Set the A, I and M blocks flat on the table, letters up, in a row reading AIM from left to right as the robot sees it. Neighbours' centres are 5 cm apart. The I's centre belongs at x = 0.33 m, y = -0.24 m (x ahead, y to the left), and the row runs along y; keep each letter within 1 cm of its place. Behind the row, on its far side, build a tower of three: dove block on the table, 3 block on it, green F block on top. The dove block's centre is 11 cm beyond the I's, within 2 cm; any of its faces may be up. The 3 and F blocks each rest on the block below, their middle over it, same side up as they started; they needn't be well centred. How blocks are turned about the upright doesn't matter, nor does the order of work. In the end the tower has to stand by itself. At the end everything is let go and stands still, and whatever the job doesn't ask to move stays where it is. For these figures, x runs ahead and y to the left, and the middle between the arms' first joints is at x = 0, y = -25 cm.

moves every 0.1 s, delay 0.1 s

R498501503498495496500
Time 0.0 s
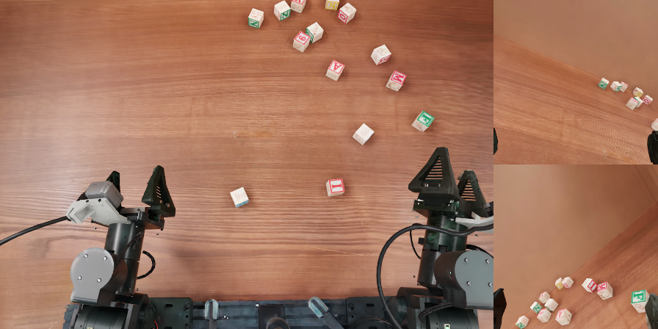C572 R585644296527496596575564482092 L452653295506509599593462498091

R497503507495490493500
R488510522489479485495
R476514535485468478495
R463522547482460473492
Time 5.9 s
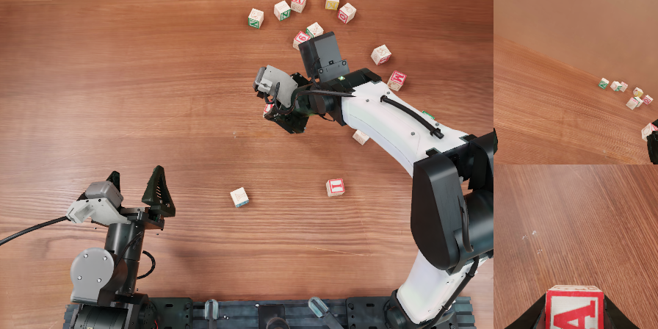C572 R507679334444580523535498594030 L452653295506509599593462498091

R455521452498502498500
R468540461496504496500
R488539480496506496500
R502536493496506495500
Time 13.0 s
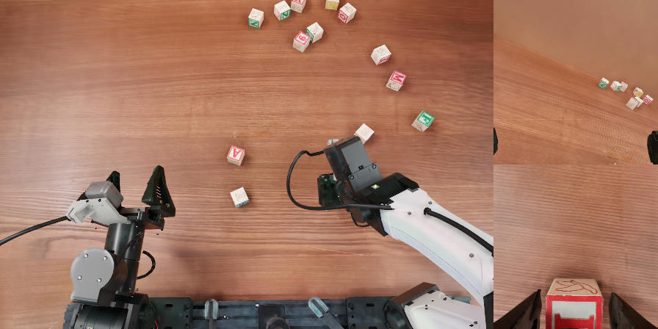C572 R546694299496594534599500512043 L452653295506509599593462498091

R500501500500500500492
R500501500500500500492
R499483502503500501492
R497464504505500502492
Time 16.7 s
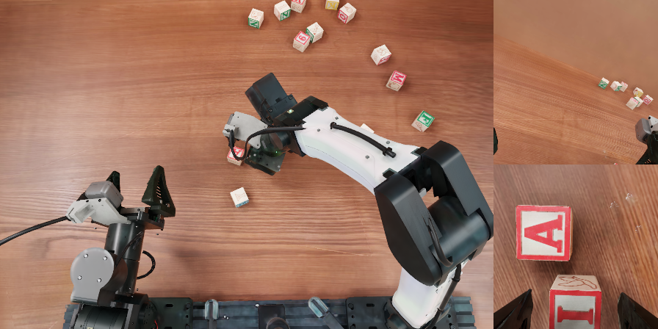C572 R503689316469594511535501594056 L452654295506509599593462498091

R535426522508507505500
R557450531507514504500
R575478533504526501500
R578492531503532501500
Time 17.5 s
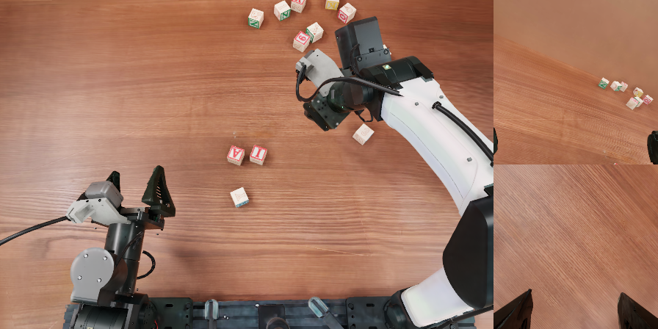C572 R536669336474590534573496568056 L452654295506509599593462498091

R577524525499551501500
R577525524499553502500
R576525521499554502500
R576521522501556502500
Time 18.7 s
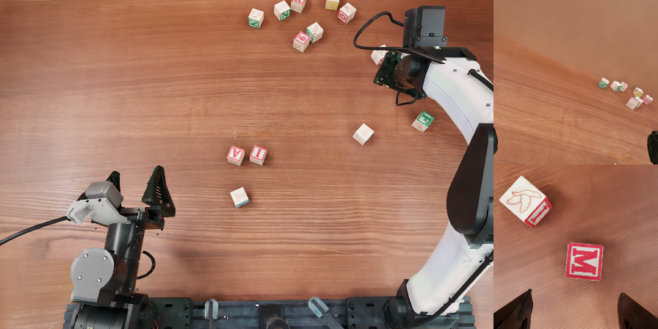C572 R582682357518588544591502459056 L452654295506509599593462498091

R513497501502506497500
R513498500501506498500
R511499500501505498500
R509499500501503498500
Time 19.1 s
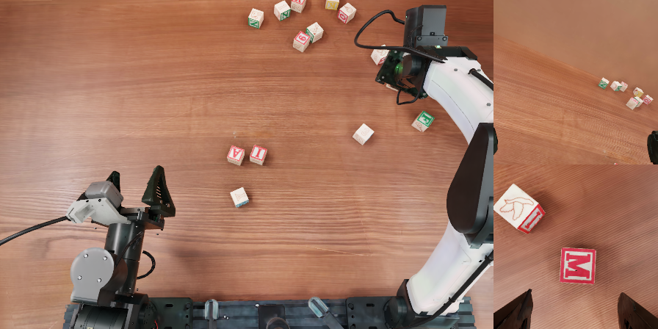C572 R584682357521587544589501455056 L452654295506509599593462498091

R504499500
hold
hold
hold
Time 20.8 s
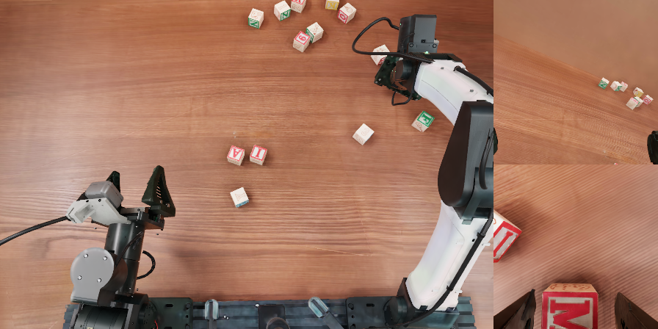C572 R587693363524586544588500452051 L452654295506509599593462498091

R497502501499499501492
R498503499499499500492
R498503498499499500492
R498502498499499500492
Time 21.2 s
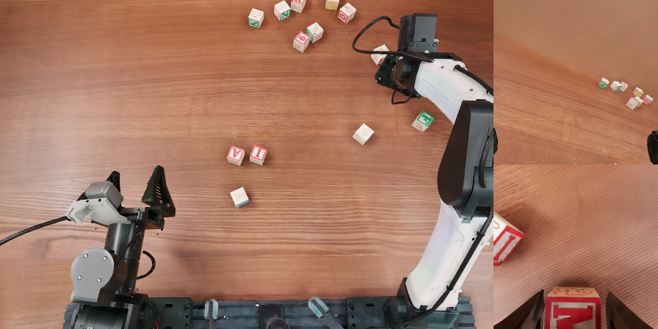C572 R587693364524586545588500453039 L452654295506509599593462498091

R497479500502500500492
R497455502505500500492
R484442497507491500492
R471431492510483499492
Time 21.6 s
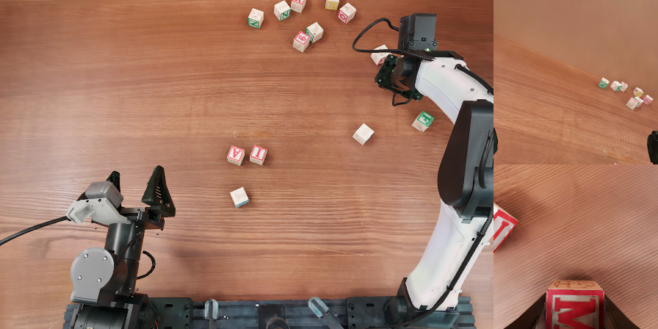C572 R587692362523588541589499454030 L452654295506509599593462498091

R457440481509469499495
R445463469504457498495
R437486464501449497506
R434494462501445497500
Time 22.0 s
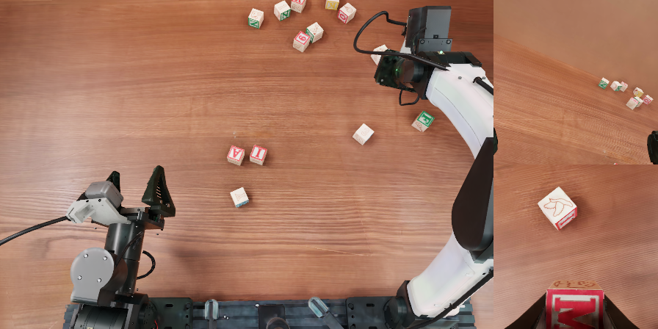C572 R577677356510585552598501480029 L452654295506509599593462498091

R432494461502444497500
R431490462504444498500
R430490461505444498500
R430492458505444499500
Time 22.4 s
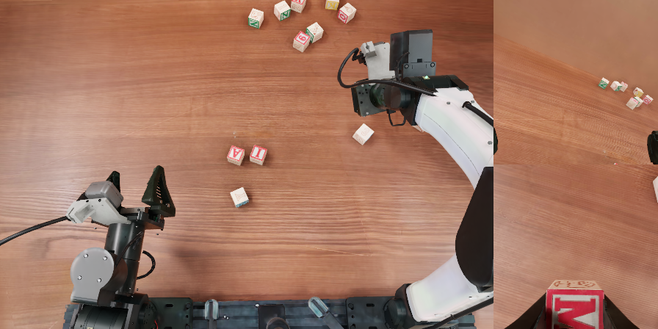C572 R558679345484586548594499533029 L452654295506509599593462498091

R430497454504446499500
R430500452504447500500
R428509449502452500500
R428518447500457501500
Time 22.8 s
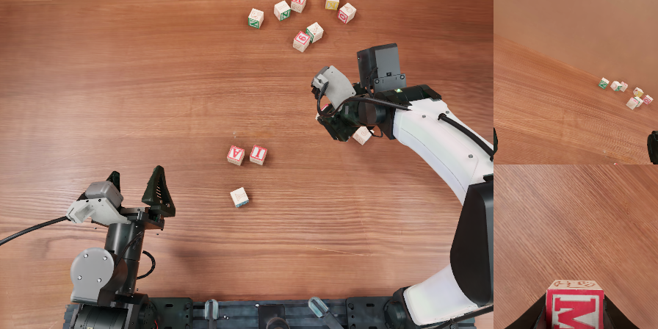C572 R537681332463587533564498577029 L452654295506509599593462498091

R440527453499471501500
R454536461497484501500
R475535473496494500500
R488529480495498500500
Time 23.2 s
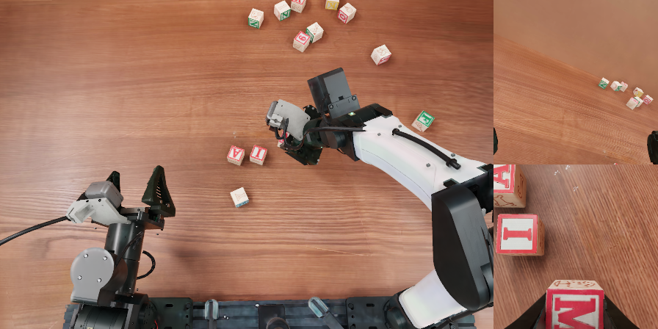C572 R518688321454586521537497593030 L452654295506509599593462498091

R496516488497501500500
R498509490
R498505490
R498505491
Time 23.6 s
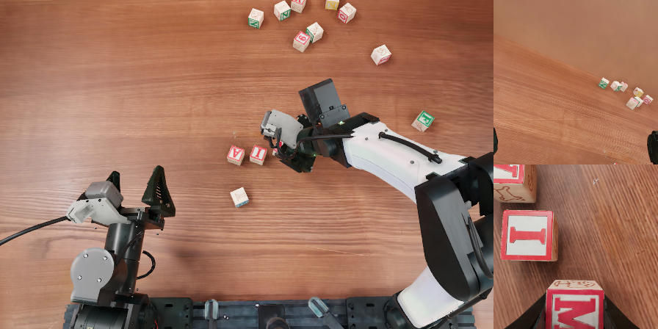C572 R516692319453586520536499593030 L452654295506509599593462498091

R498505491
R499505491
R499503493
R500500497
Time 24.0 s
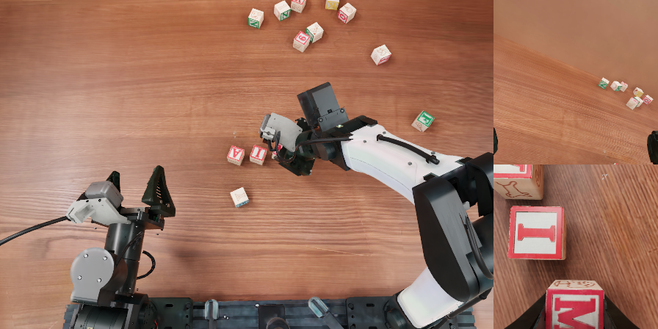C572 R516693317454587518537500593030 L452654295506509599593462498091

hold
hold
R500498500
R500498500
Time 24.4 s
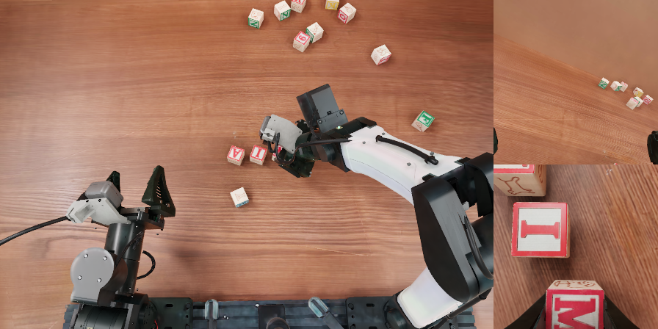C572 R516694317454587518537501593030 L452654295506509599593462498091

R500498500
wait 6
R500498501
R500499501500500500516
R500501500500500500516
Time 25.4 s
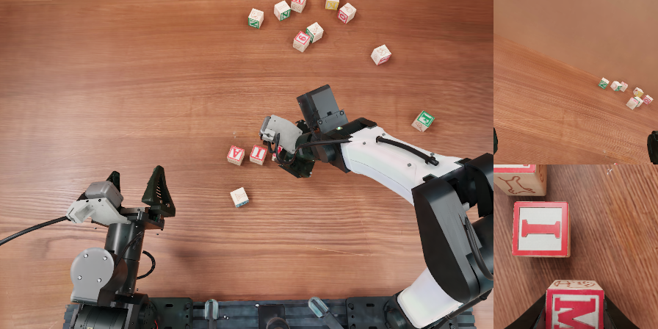C572 R516694316454587518537500593033 L452654295506509599593462498091

R500501500500500500521
R499501500500499500512
R496475508504500502506
R493449516509500504500
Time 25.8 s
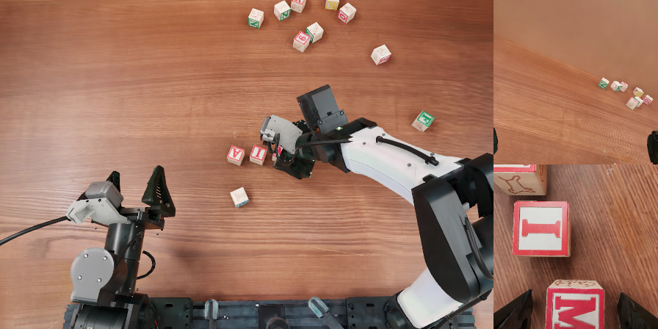C572 R516694316454587518537501593056 L452654295506509599593462498091

R498428520509500504500
R503418523509500504500
R523446531503502502500
R541476540499505500500
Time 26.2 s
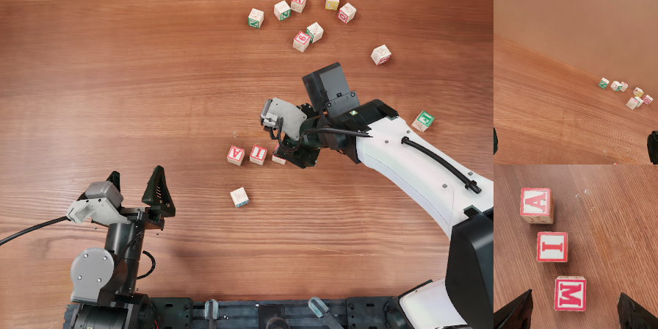C572 R516674319453586521537497593056 L452654295506509599593462498091

R556499549497510500500
R559512551497512500500
R559514553498515502500
R558512556500517503500
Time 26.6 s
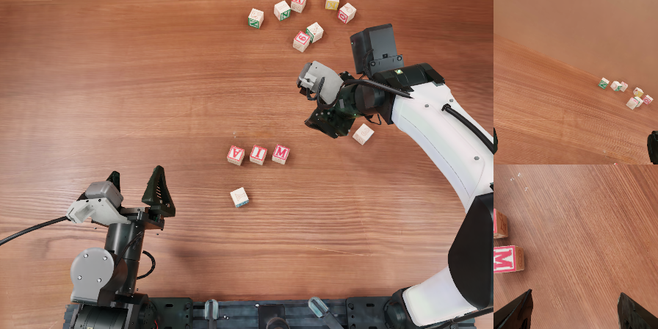C572 R535671333457586527550498586056 L452654295506509599593462498091

R557512559501518504500
R557513561502520505500
R558515560501522505500
R559517558500524506500
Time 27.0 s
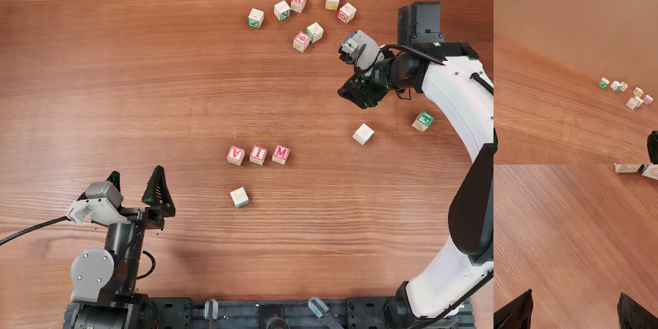C572 R554674352463585538567496574056 L452654295506509599593462498091

R558518556501526506505
R557519554501527505505
R545520541499521504500
R534518531498516503500
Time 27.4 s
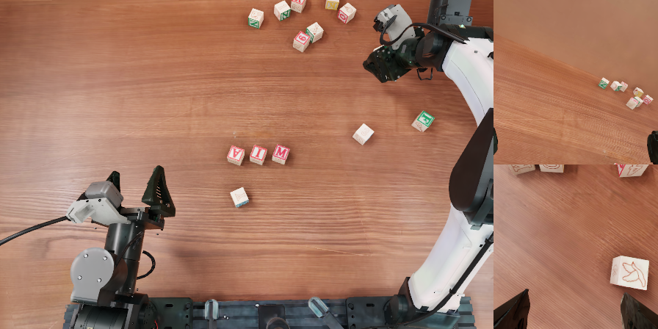C572 R571677369470582549583497555060 L452654295506509599593462498091

R521515518498510502500
R514512511499506502500
R511510507499504501500
R511510507499503501500
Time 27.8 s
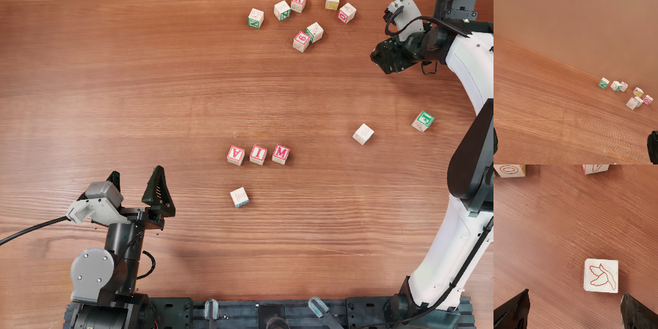C572 R575679373473582551588499548060 L452654295506509599593462498091

R510510507499503501500
R510510507499503501500
R509510504
R505507502
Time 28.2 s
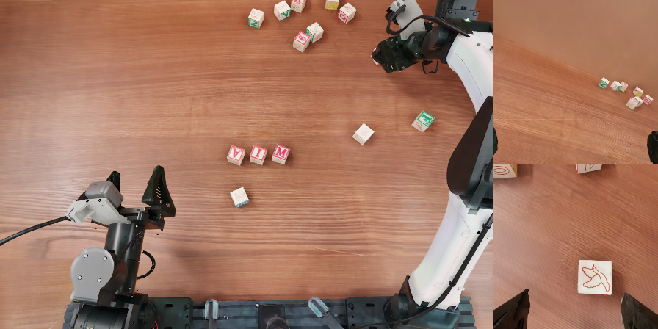C572 R577681374474582551589500546060 L452654295506509599593462498091

R502501502
R500499502
hold
hold
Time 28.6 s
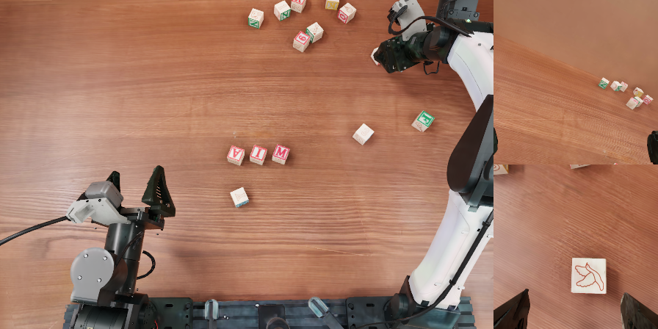C572 R578682375474582551589500545060 L452654295506509599593462498091

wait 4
R500507513502500499500
R500514526505500499500
R499527522502500500500
R497537510497500500500
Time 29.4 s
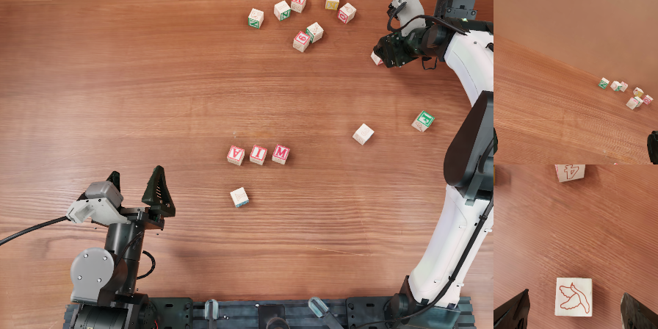C572 R579684381475580555589498545060 L452654295506509599593462498091

R495527502496500500500
R495513501
R496501500500500500495
R496499499500499500495
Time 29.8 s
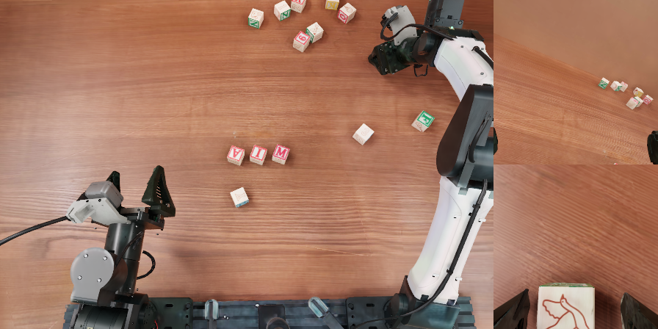C572 R579694381475582552590500544059 L452654295506509599593462498091

R496500498499499500492
R495500498499499500492
R495500499499499500492
R494500499499499500492
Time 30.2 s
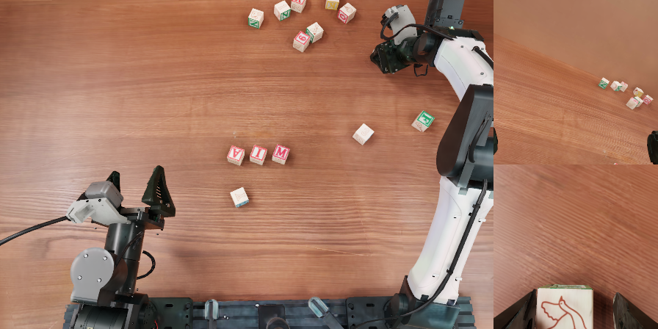C572 R579694382475582552590500544049 L452654295506509599593462498091

R495500499499499500492
R495501498499499500492
R496501499499499500492
R497501499499500500492
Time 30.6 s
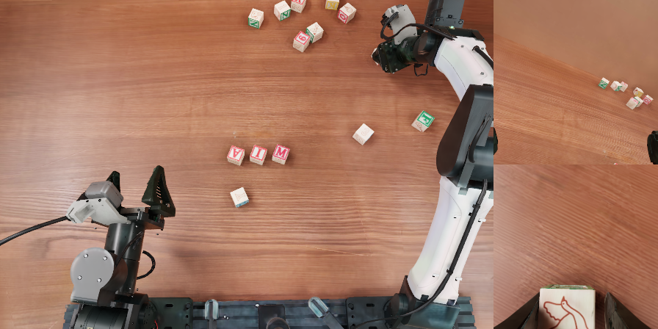C572 R579694382475582552590500544037 L452654295506509599593462498091

R498476501503500499492
R497451504506500499492
R482439497506500499492
R467428491508499499495
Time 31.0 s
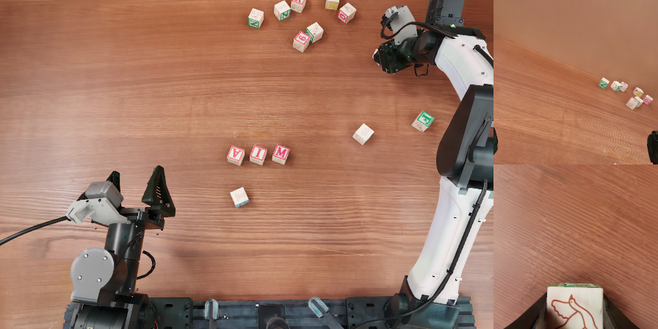C572 R579693380474583549590502544030 L452654295506509599593462498091

R445434481509499499495
R430453468506500501506
R425477461
R426491459499502502500
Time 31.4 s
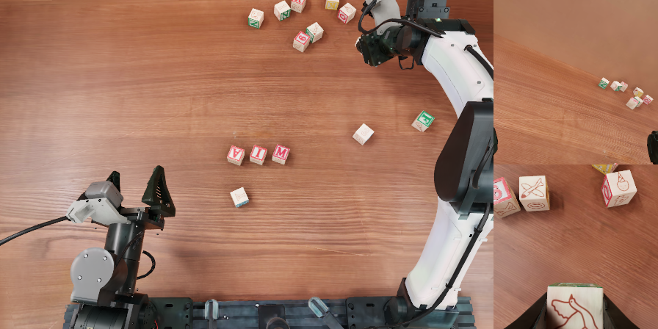C572 R560677375473579555588498547030 L452654295506509599593462498091

R431494459499504501500
R433491461501505501500
R433489463503505502500
R434490463503506502500
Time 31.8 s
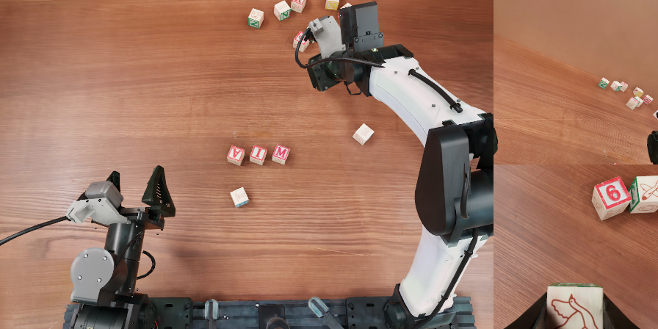C572 R533679362470581551587500550030 L452654295506509599593462498091

R437508461499506500500
R440524460497507499500
R456530469498507499500
R471537477498507499500
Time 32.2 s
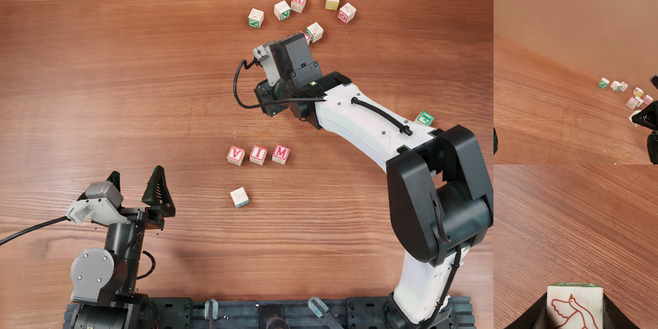C572 R507682349469580551586501551030 L452654295506509599593462498091

R492538486497507497500
R505532492497507497500
R509518497499505498500
R508510497500504498500
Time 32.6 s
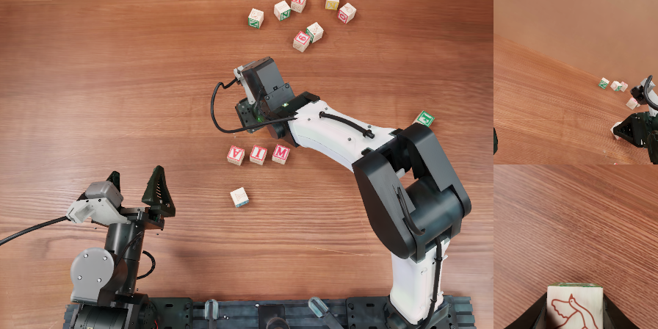C572 R501691345471582550588501547030 L452654295506509599593462498091

R508507497500502498500
R508507496
R507507496
R507507496
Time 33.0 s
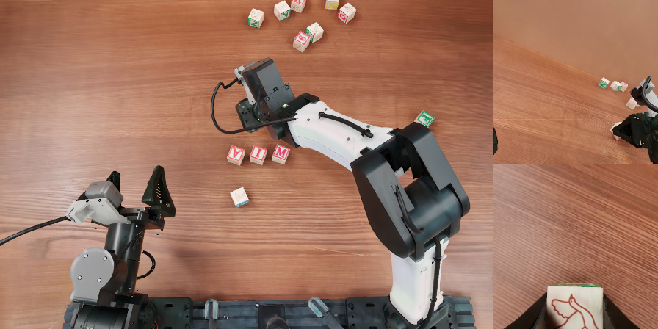C572 R501692345472581551589501546030 L452654295506509599593462498091

R506505497
R504502499
hold
hold
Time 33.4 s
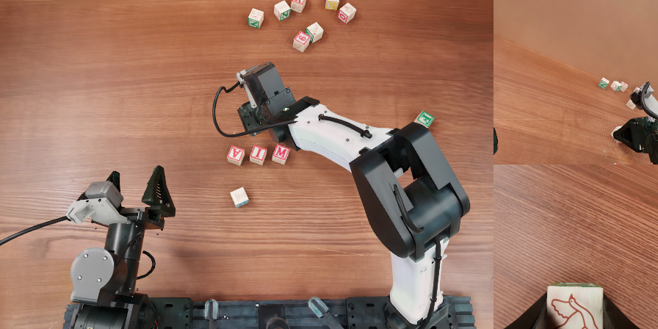C572 R503694344474582551589500546030 L452654295506509599593462498091

hold
R500499500500500500516
R500500499500500500516
R500500500500500500520
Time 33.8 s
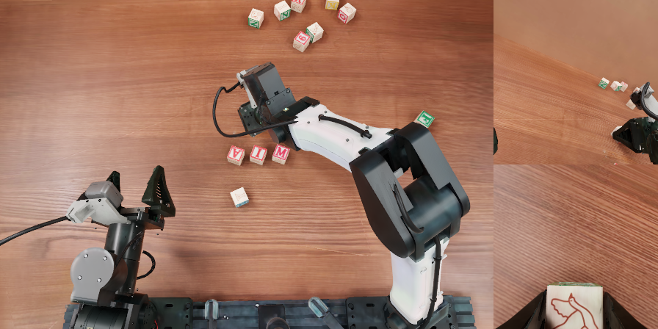C572 R503694344474582551589500546040 L452654295506509599593462498091

R500499500500500500512
R495469507504500503506
R491439513508500506500
R498418511509500506500
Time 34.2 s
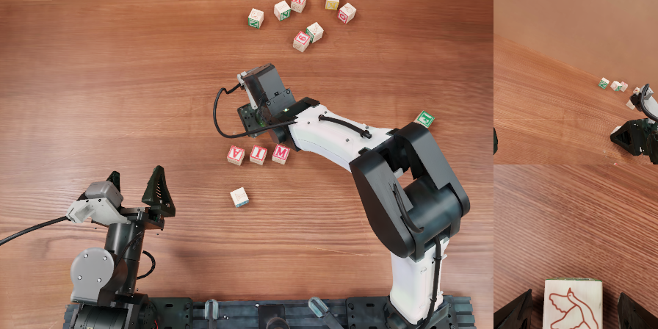C572 R504694343475583549589500546056 L452654295506509599593462498091

R504400511511500507500
R527414499508498505500
R549438490504496502500
R568467481498492497500
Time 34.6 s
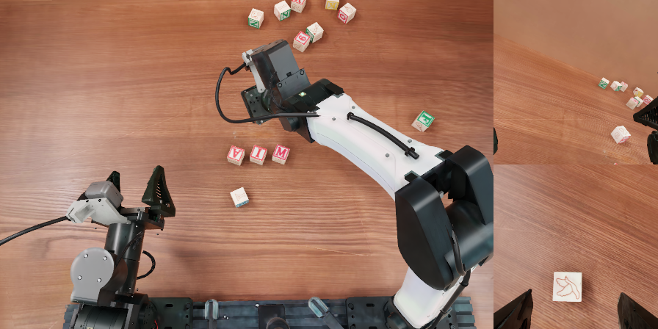C572 R508672343473580554589500545056 L452654295506509599593462498091

R573488472493488494500
R570495471493483493500
R567494473494481494500
R564494475495478495500
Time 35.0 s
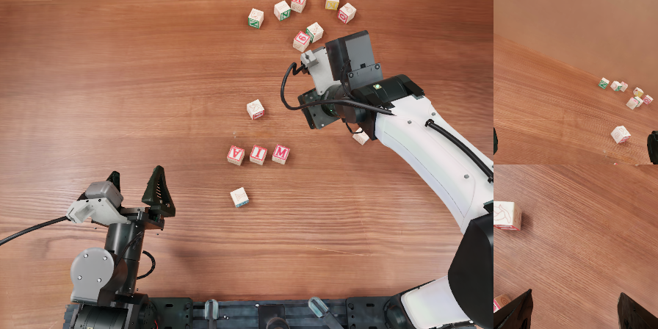C572 R536669335479587544588497548056 L452654295506509599593462498091

R563496476496477495500
R553515479494477495505
R543531481492478496505
R522534487494482499500
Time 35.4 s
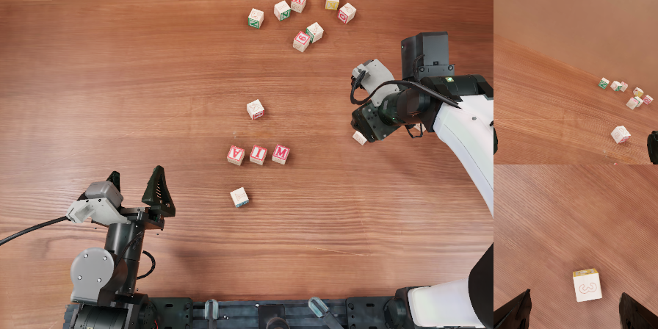C572 R560671328480593532580497560059 L452654295506509599593462498091

R507535491495487501500
R497520496498491502500
R495508499500495503500
R496502500500497503500
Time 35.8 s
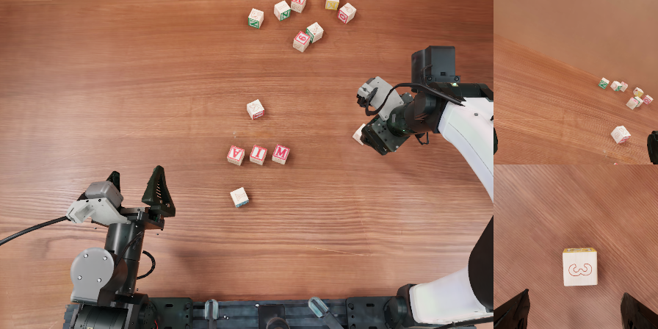C572 R564681326480595525573498568060 L452654295506509599593462498091

R496502499500497504500
R496502499499498504500
R496502499499498504500
R497502499499499503500
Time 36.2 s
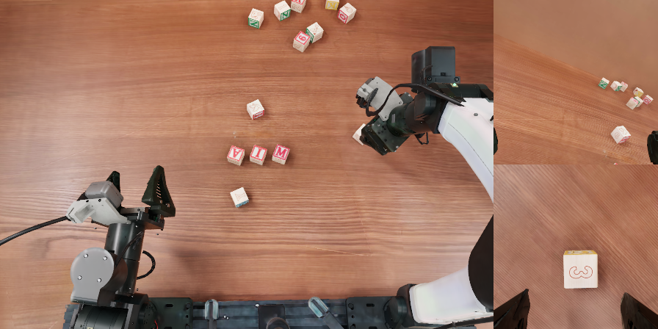C572 R564681326478594525572498569060 L452654295506509599593462498091

R498501499
hold
hold
hold
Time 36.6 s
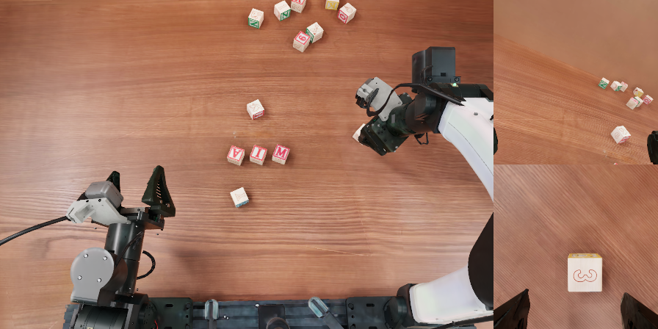C572 R563681326476594524571500570060 L452654295506509599593462498091

hold
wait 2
R499516504500498499500
R497531509500496499500
R497538508499496499500
